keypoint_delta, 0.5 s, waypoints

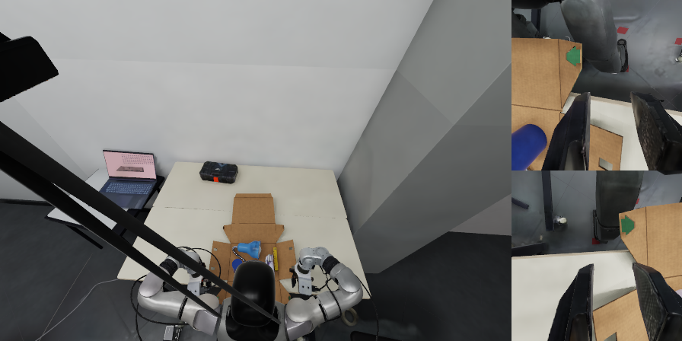R 179 941 214, -14 92 -37, -99 -10 11, 29. L -211 944 207, 19 92 -34, -98 19 -6, 29. Camera 1034, 0 72 69, 100 0 0

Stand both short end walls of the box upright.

R538512553405506604413461616 L427539534612488597598438600
